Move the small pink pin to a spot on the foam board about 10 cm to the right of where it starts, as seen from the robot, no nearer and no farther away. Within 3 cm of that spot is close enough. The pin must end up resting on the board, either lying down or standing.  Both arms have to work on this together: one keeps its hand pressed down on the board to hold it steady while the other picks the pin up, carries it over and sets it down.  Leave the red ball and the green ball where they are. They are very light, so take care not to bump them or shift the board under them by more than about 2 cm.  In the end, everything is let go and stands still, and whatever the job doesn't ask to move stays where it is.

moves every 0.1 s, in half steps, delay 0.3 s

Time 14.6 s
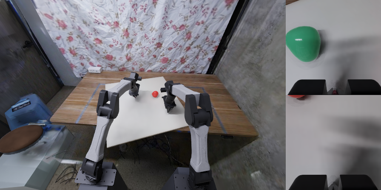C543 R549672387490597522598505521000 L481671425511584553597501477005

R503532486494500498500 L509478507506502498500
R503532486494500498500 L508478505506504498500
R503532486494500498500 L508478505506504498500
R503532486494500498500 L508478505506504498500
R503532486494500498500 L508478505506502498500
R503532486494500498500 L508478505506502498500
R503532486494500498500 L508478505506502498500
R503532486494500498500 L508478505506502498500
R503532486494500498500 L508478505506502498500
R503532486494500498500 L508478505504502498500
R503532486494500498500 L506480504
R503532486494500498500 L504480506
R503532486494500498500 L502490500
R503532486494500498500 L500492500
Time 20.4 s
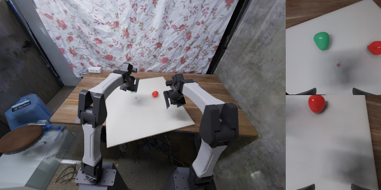C543 R552647377487590541597503524073 L474642411512579561598501479074

R512490493 L481490491
R512488493 L483490491
R508488497 L481490491
R504492500 L481490491
L483490491
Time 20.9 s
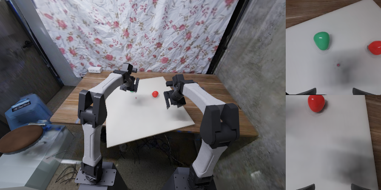C543 R552647376487590542597503524073 L474642411512579560598501479074

L483490491
L481490491
L481490491
L483490491
L483490491
L483490491
L483490491
L481490491
L483490493
L488492497
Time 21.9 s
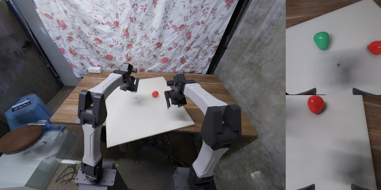C543 R553646376487590543597503524073 L474643411512579560598501479074

L494496496
L494498496
L494498496
L494498496
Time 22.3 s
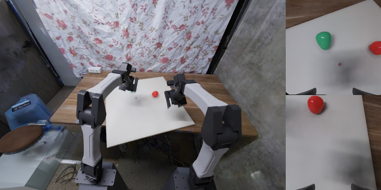C543 R553646376487589543597503524073 L473642410511579561598501480074

L494498496
L494498496
L496496498
L496496498
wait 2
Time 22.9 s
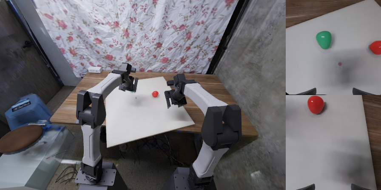C543 R553646376487589543597503523073 L472642410511579561598501481074

hold
hold
hold
hold
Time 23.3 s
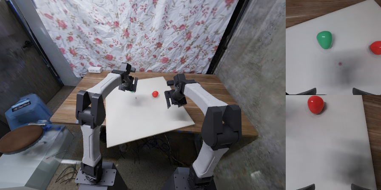C543 R553646376487589543597503523073 L472641410511579561598501481074

done
